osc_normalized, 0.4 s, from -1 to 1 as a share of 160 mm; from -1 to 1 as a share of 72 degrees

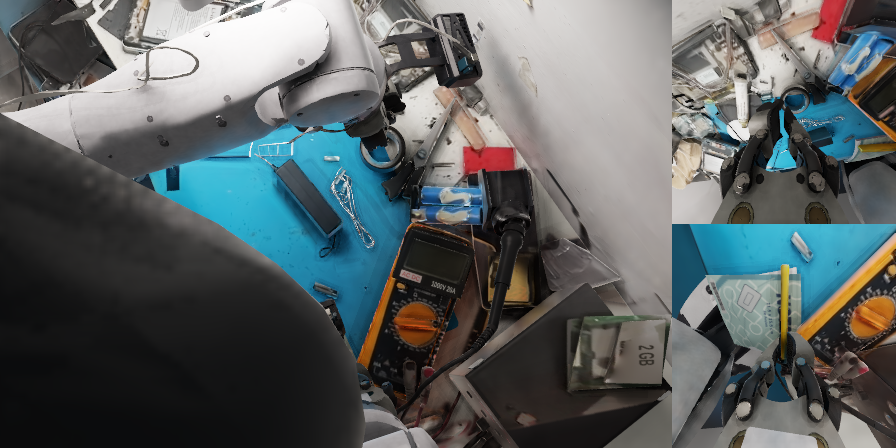R 161 -86 28, 21 24 -95, 76 -65 0, 7. L 430 18 65, 18 -18 -97, -71 -71 0, 0. Camera 182 -65 934, 14 8 -99, 48 -88 0

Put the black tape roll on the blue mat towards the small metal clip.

[-0.001, -0.004, -0.002, 0.000, 0.000, 0.000, 0.63, 0.007, -0.010, -0.166, -0.005, 0.006, 0.002, 0.67]
